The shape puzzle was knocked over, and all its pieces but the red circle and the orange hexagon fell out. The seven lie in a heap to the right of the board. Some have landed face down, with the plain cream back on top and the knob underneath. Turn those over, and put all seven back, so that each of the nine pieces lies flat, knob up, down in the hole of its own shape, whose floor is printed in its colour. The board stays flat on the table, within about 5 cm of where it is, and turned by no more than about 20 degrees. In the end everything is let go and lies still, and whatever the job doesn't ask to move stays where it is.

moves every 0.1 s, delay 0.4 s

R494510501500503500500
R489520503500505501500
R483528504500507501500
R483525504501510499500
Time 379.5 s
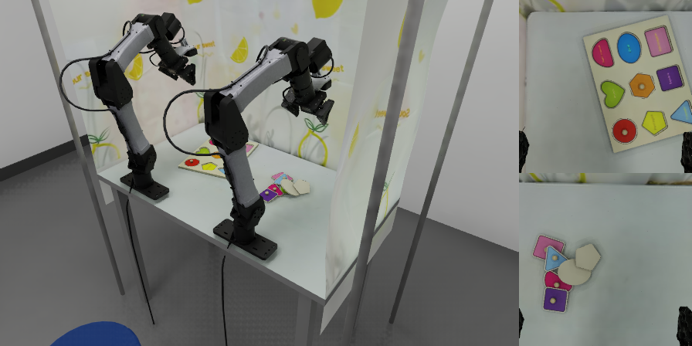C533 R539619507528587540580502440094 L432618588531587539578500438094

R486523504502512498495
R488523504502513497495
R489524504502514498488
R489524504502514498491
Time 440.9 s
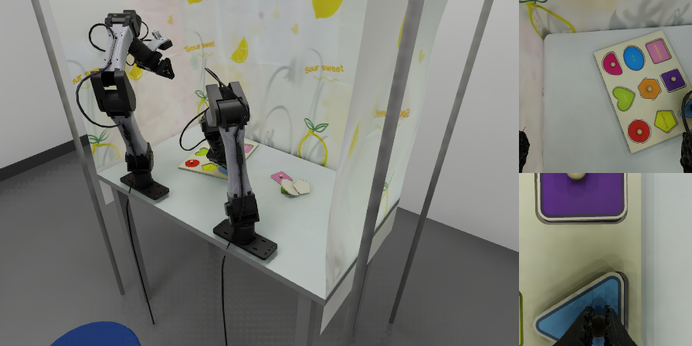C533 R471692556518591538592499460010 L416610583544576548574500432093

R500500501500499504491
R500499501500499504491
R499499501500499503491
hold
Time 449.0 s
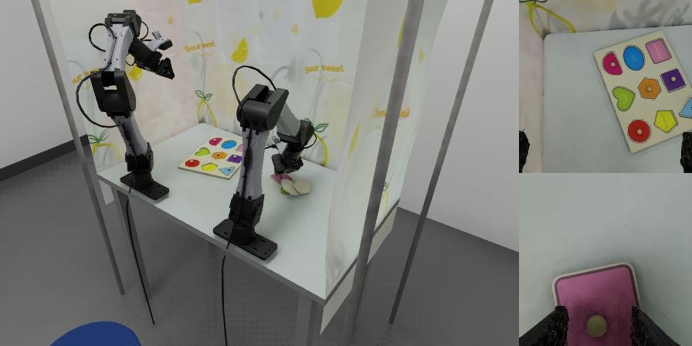C533 R521692546479585548592501538040 L416610583544576548574500432093

R497506497
R499503500
hold
hold
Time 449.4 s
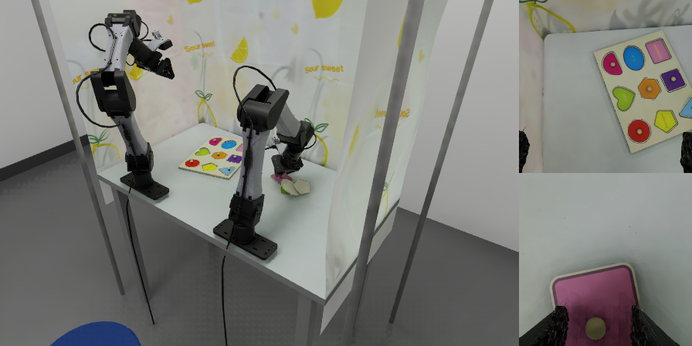C533 R520693546479585548592501538040 L416610583544576548574500432093

R498501499
hold
hold
hold
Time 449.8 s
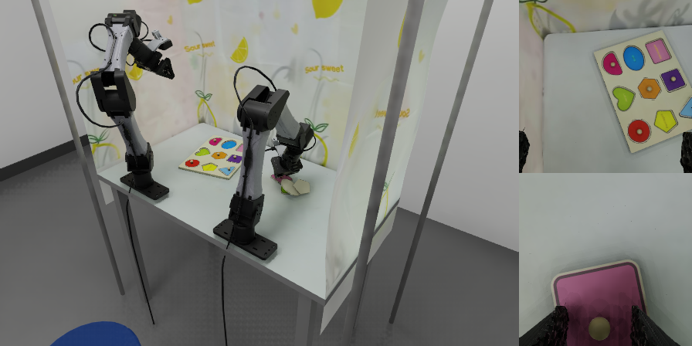C533 R520694546479585549592500538040 L416610583544576548574500432093

hold
R500500500500500500460
R500500500500500500460
R500500499500500500482
R500500499500500500491
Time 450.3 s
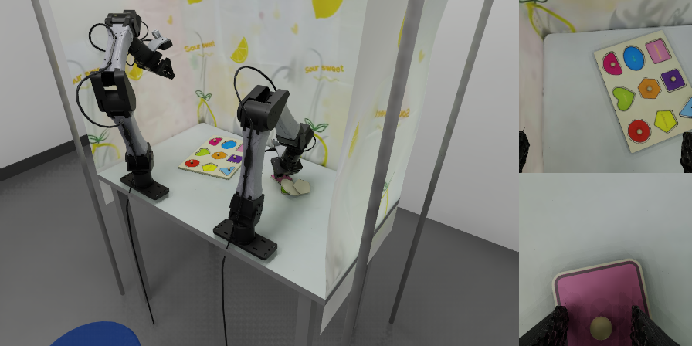C533 R520695546479585549592500538040 L416610583544576548574500432093

R500500500500500500491
R500499500500500500491
R499490500
R499480500
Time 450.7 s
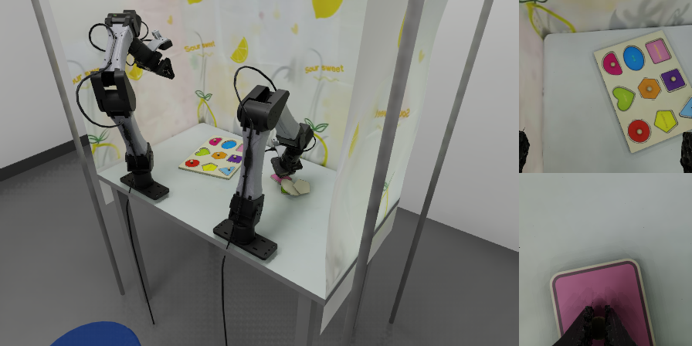C533 R520695545479585548592501539010 L416610583544576548574500432093

R494472509499507500491
R489464518499513501491
R486464529500517500491
R487468533500519500491
R490475532499521500491
R492477533499523499491
R492479535499523499491
R492483535499523499491
